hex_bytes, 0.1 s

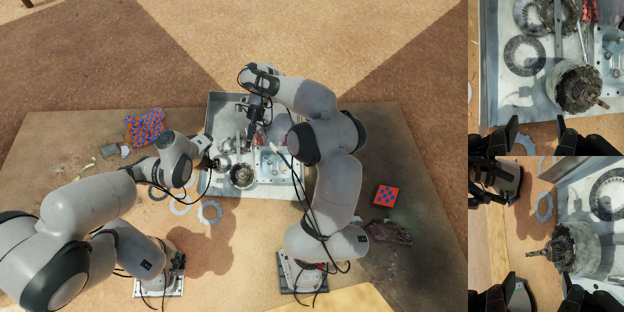R 52 935 536, -22 60 -77, 9 80 60, 60. L -108 944 423, 32 94 14, 95 -31 -7, 50. Camera 1139, -1 89 46, 100 1 0

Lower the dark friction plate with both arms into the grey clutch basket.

done
